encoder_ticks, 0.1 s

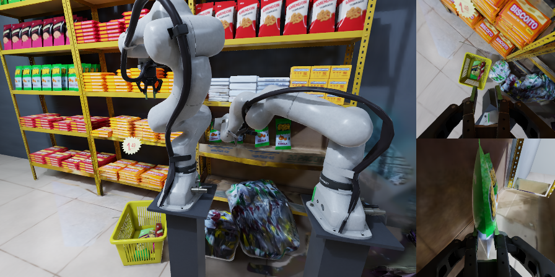R joints 67 74 -44 -63 -27 100 115, 657 -24 650, 41 -87 -28, -89 -44 8, 29. L joints 33 -53 13 -149 8 114 4, 241 569 944, 25 17 -95, 62 -79 3, 38. Camera -731 19 1032, 93 22 -29, 23 -97 -1
2814,2895,1552,1334,1738,3188,3360,29,2426,1448,2192,355,2138,3345,2099,38

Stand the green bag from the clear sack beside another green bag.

2759,2928,1553,1415,1748,3175,3335,28,2426,1448,2192,355,2138,3345,2099,38
